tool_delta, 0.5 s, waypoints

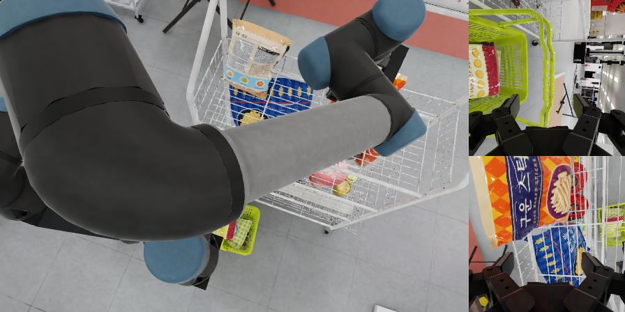R 259 632 427, 2 97 24, -44 22 -87, 85. L -138 1360 188, 91 35 -19, 35 -93 -7, 68. Camera 1710, 0 94 33, 100 0 0

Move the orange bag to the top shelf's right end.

R563435514500524502501 L500500500500500500501
